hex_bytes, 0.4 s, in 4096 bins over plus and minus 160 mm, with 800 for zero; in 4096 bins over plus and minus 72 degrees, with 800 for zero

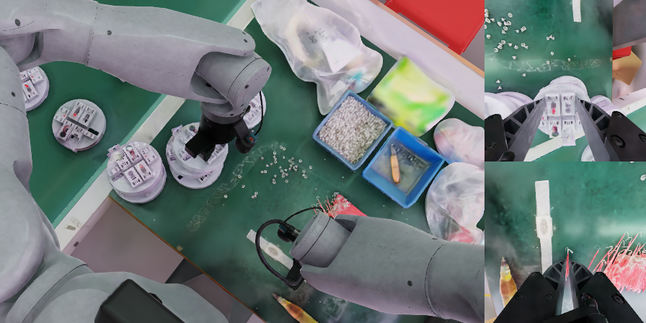R 122 951 6, 0 100 0, 59 0 80, 2. L -58 902 198, -14 95 -28, -66 -30 -68, 43. Camera 965, 0 98 19, 100 0 0

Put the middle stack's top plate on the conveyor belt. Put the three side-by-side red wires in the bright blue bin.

7F78266268058007FFFFF7DC8B05F7808803804FF3
